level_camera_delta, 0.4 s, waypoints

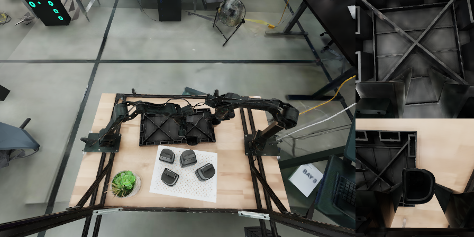R 247 844 398, 0 100 7, 100 0 6, 62. L 60 926 383, 40 92 -3, -6 0 -100, 36. Camera 941, 0 90 43, 100 0 0

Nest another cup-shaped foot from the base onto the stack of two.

R500450500501500500484 L505490500501500497501
